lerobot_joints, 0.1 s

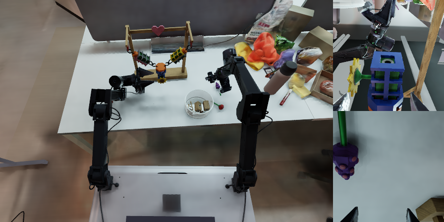R joints 1 136 124 -54 -14 166, 564 -240 67, 37 25 -90, -36 93 11, 46. L joints -3 150 98 92 82 139, 516 110 134, 7 -99 10, 99 7 -8, 60. Camera -95 13 865, 48 2 -87, 1 -100 -1
{"right_j1.pos": 0.6, "right_j2.pos": 135.6, "right_j3.pos": 124.3, "right_j4.pos": -53.6, "right_j5.pos": -13.9, "right_j6.pos": 165.6, "right_grip.pos": 53, "left_j1.pos": -2.7, "left_j2.pos": 150.2, "left_j3.pos": 97.8, "left_j4.pos": 91.8, "left_j5.pos": 81.6, "left_j6.pos": 138.6, "left_grip.pos": 68}

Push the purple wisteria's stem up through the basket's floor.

{"right_j1.pos": 0.0, "right_j2.pos": 135.2, "right_j3.pos": 124.8, "right_j4.pos": -57.8, "right_j5.pos": -9.7, "right_j6.pos": 166.9, "right_grip.pos": 53, "left_j1.pos": -2.4, "left_j2.pos": 152.0, "left_j3.pos": 100.9, "left_j4.pos": 91.2, "left_j5.pos": 82.3, "left_j6.pos": 140.9, "left_grip.pos": 67}
